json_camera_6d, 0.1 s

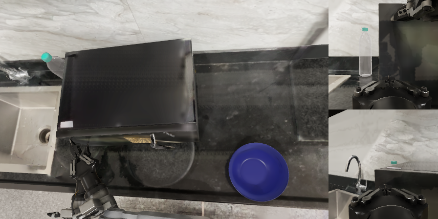R -299 101 738, -53 -79 32, 83 -56 1, 0. L -288 137 863, 2 -96 27, 98 -3 -17, 0. Camera 885, -17 -27 -95
{"right": {"position": [-0.299, 0.101, 0.738], "rotation": [-0.171, -0.269, -0.948, 0.830, -0.558, 0.009], "gripper": 0.000}, "left": {"position": [-0.288, 0.137, 0.863], "rotation": [-0.176, -0.270, -0.947, 0.984, -0.031, -0.174], "gripper": 0.000}}

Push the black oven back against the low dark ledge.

{"right": {"position": [-0.299, 0.101, 0.738], "rotation": [-0.171, -0.269, -0.948, 0.830, -0.557, 0.008], "gripper": 0.000}, "left": {"position": [-0.288, 0.139, 0.862], "rotation": [-0.175, -0.267, -0.948, 0.984, -0.033, -0.173], "gripper": 0.000}}
